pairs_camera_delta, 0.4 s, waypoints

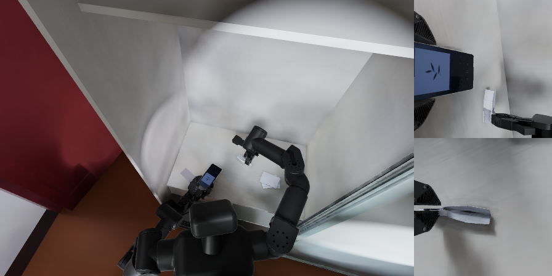R 264 152 1427, 2 52 85, 61 -68 41, 9. L 0 256 1362, 53 -41 74, 82 48 -32, 78. Camera 1345, -2 -53 -85

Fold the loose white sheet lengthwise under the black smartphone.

R: position x=+0 y=-1 z=-6 rotation rx=-0.6 ry=+0.0 rz=+0.0 grip=-9 | L: position x=+0 y=+0 z=+0 grip=-41
